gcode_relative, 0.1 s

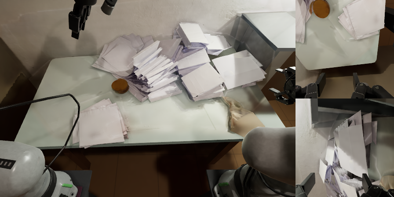R 401 -570 212, 91 19 -37, -37 -7 -93, 88. L 421 228 426, 4 43 -90, -100 9 -1, 55. Camera -101 -2 715, 62 -1 -78, -1 -100 1

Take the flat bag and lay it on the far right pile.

M2
